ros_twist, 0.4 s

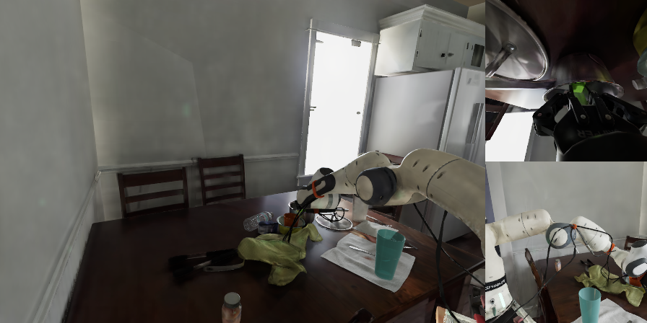R 671 -616 58, 44 -40 -80, 67 74 0, 31. Camera 200 552 586, 59 -78 -21, -79 -61 3

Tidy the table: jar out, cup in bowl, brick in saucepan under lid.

twist: {linear: {x: -0.001, y: 0.000, z: -0.001}, angular: {x: 0.00, y: 0.00, z: 0.00}}
gripper: {position: 0.045}
